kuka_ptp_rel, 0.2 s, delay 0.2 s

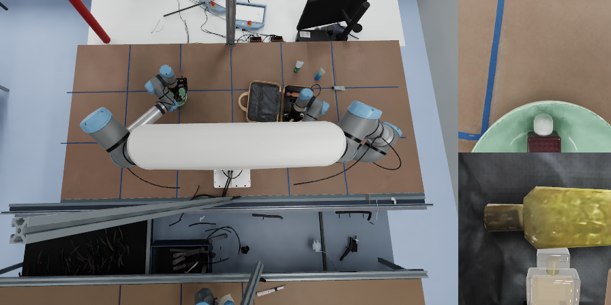R joints 42 -92 105 -73 132 63, 323 -432 22, -28 4 -96, -14 -99 0, 32. L joints -51 -112 -90 -99 -127 36, 533 384 63, -6 -1 -100, -99 -11 6, 50. Camera -175 29 1620, 18 0 -98, -3 -100 0

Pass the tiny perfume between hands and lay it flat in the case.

R: GRIP(0.0)
L: PTP_REL {A1 0.32, A2 -0.01, A3 0.68, A4 -0.87, A5 0.17, A6 -0.34}
